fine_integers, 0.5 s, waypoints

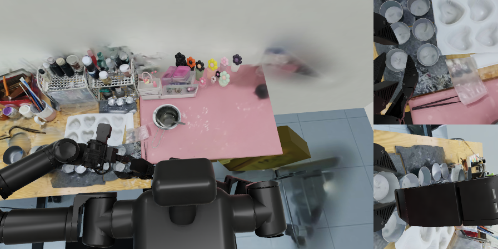R 250 292 16, 25 85 -46, 96 -28 -1, 52. L 259 282 95, 11 -2 -99, -19 -98 -1, 63. Camera -24 -9 1160, 38 -2 -93, -6 -100 0
24982,29198,1559,-18089,-13454,-10903,5158,25925,28227,9465,31178,-2995,1677,6262

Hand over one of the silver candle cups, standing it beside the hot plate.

25661,28249,6903,-17198,-14238,-10509,4690,25904,28126,9435,31151,-3004,1684,6336
